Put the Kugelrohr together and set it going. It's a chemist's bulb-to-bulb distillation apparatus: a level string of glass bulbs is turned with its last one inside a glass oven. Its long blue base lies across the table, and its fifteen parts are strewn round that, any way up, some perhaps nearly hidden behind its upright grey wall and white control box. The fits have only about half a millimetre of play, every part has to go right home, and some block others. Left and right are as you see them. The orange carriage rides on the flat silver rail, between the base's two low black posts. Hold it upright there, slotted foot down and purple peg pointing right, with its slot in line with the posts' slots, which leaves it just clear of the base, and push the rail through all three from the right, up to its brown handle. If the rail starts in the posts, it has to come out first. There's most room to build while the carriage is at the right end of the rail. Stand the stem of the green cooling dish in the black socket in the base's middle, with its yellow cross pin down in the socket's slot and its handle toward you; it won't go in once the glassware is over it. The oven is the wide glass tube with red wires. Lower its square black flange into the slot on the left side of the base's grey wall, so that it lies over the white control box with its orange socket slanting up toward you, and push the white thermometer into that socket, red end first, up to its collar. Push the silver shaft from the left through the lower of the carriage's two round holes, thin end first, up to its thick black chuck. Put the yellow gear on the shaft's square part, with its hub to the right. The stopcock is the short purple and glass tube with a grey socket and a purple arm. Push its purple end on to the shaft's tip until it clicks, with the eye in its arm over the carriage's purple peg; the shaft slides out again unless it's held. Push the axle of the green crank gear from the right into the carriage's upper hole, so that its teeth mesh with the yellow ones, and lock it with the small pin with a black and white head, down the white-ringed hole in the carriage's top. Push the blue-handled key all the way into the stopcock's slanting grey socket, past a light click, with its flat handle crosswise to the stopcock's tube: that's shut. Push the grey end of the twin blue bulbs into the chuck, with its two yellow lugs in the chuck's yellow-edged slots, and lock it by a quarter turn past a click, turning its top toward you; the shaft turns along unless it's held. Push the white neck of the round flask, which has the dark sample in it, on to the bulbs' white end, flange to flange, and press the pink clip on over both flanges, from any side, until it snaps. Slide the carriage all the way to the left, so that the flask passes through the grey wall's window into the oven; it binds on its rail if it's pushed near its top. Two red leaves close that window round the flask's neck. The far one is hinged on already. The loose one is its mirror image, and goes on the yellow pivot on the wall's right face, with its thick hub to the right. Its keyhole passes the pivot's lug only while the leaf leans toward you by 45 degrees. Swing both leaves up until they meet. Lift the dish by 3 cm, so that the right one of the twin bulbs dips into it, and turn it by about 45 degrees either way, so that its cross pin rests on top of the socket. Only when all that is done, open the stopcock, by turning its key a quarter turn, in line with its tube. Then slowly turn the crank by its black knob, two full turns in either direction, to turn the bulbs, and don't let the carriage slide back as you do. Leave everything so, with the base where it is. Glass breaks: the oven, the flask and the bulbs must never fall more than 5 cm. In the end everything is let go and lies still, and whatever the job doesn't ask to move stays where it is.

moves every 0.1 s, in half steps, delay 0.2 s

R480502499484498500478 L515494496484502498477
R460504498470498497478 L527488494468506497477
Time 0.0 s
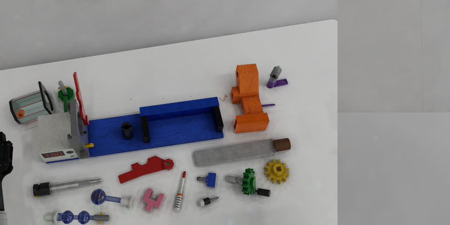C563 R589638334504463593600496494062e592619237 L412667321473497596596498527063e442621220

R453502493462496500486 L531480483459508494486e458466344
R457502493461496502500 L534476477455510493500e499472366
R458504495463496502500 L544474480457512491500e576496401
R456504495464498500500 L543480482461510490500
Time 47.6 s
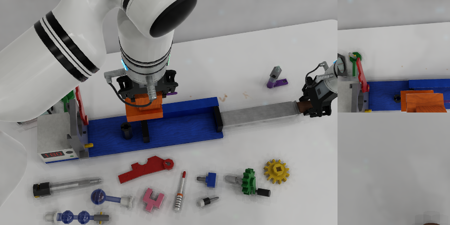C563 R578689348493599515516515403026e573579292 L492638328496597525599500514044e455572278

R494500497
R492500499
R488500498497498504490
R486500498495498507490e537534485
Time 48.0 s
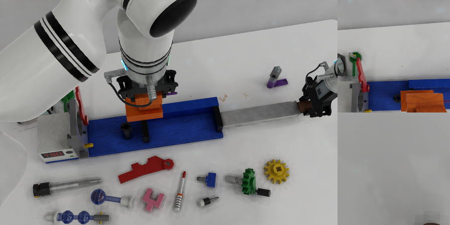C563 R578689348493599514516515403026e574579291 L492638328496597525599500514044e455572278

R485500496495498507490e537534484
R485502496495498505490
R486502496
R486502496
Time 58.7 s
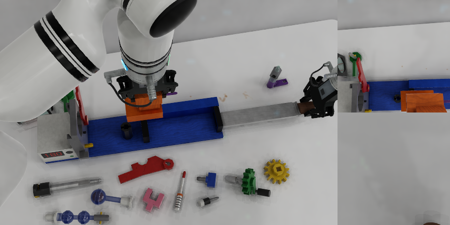C563 R578688347487598512516514402026e582584289 L492638328496597525599500514044e455572278

R489500492
R489502492
R489502492
R489502492
R489502492
R489502492
R495498491 L518510503
R502494490 L536518506
R505492491 L546520505
R509492493 L540516504
R511494496 L532514503
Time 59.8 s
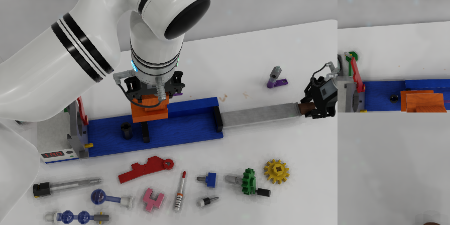C563 R578688346486598511516514402026e583584289 L495640328496597524599500515044e458572278

R510498498 L520508503
R509500497e536534475 L516506502
R509500497e536536475 L514506502
R511506496 L518506503
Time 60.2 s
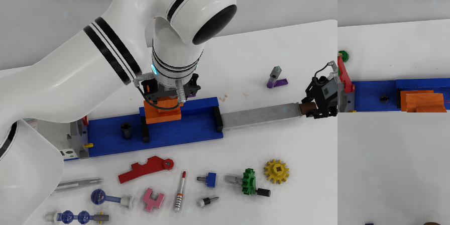C563 R578686346484598511515513402026e584584289 L501643329497597524599500515044e464572278

R510504498 L516506502
R510502502 L516506502
R508502499 L516506502
R509504497 L512504502
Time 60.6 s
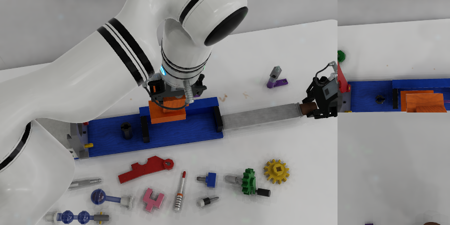C563 R578686345484598511516514402026e588587286 L504644329497597524599500515044e466572278

R504502499 L506502501
hold
hold
hold
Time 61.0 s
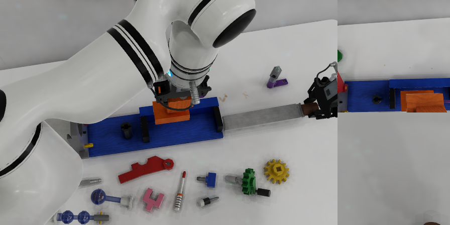C563 R579686345485598511516513402026e588588286 L506645330497597524599500515044e468572278

hold
R501504494
R502506490
R502510484
R502508486
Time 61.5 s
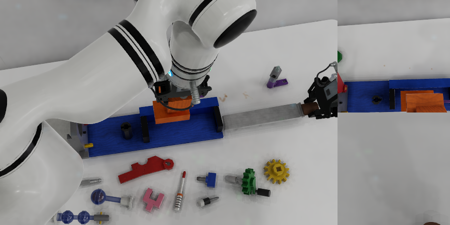C563 R579687345485598511515514402026e589589285 L506645330497597525599500514044e468572278

R502508486500498502490
R502508486
R502506490
R501506492
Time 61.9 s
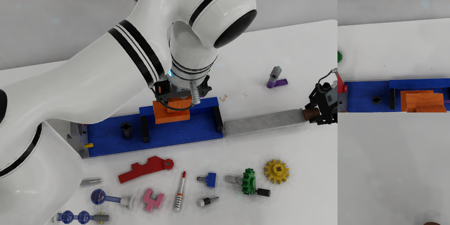C563 R580688342484598511516514402026e592592282 L506645330497597525599500514044e468572278

R502508490
R502510488498500502490
R502510486
R500508490
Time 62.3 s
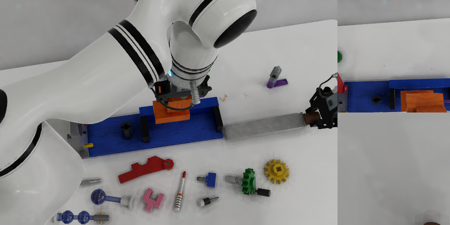C563 R580690340484598511516514402026e593594280 L506645330497597525599500514044e468572278

R499510494
R501512496
R500510500
R498508502
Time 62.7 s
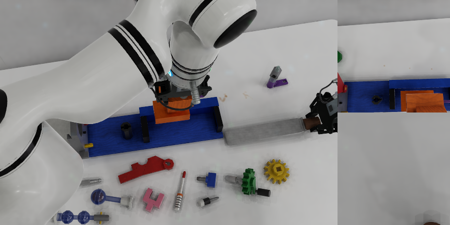C563 R581692338483598510516513402026e594595279 L506645330497597525599500514044e468572278

R498508500
R498508498
R498504498
R500500500
